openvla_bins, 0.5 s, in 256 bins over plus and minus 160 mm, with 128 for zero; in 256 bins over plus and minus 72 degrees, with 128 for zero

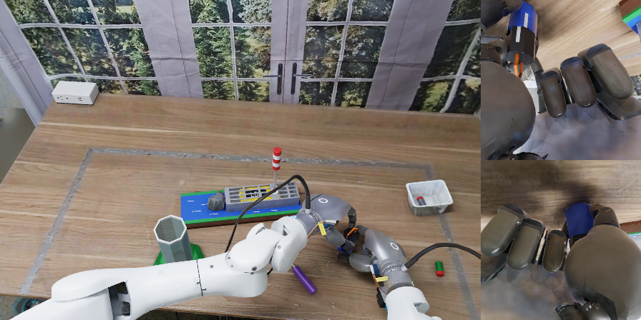R 264 221 945, -41 29 86, -63 59 -50, 33, tips -59 -141 232, -58 -187 233, -27 -144 133, -6 -146 124, 10 -148 125. L 259 182 901, 42 65 64, 20 -75 63, 34, tips -64 142 223, -63 187 224, -29 150 123, -9 152 120, 9 156 115. Camera 878, 0 -65 -76

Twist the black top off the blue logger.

128 128 128 128 128 128 0 128 128 128 128 128 128 128 128 128 128 128 128 128 128 128 128 129 127 128 107 103 0 128 128 128 128 128 128 128 128 128 128 128 128 128 128 128
